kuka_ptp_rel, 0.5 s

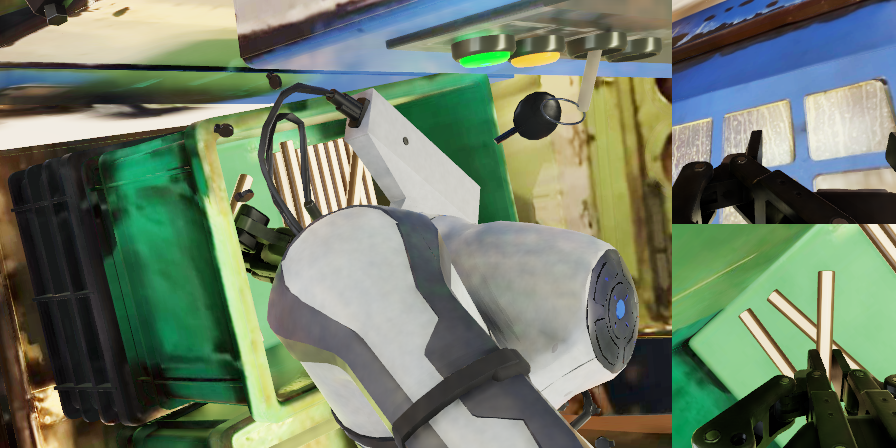R joints -50 10 27 -137 7 152 160, 499 -401 129, 16 8 -98, -17 -98 -11, 11. L joints 1 -63 9 -161 5 127 4, 352 264 409, 49 -2 -87, 0 100 -3, 88. Camera 292 91 817, 28 -63 -73, 16 -71 68

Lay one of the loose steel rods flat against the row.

R: PTP_REL {A1 0.26, A2 -0.34, A3 -0.32, A4 0.91, A5 0.12, A6 -1.26, A7 0.00}
R: GRIP(0.3)
L: GRIP(88.4)
